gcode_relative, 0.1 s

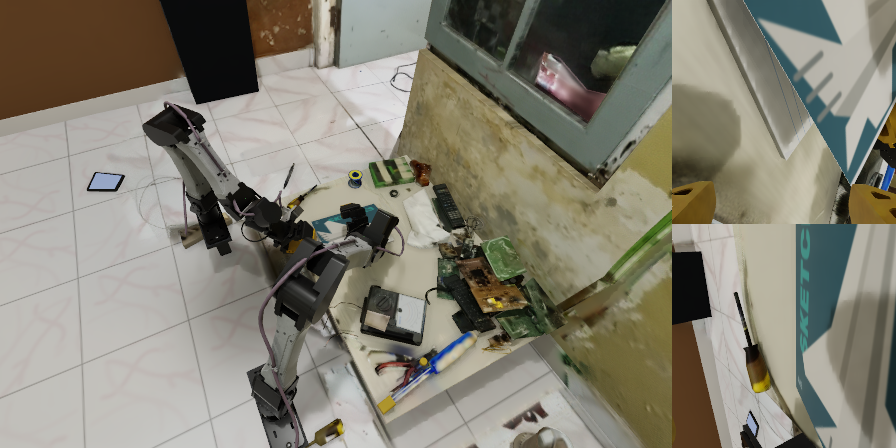R 367 36 86, 6 85 -52, -6 -52 -85, 94. L 240 55 51, 69 -40 -60, 52 -29 80, 55. Camera 55 -517 938, 26 54 -80, 90 -44 0

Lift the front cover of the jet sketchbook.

T2 G91 G1 X1.1 Y-1.2 Z-2.8 A0.1 B-0.2 C-0.1 S54.8
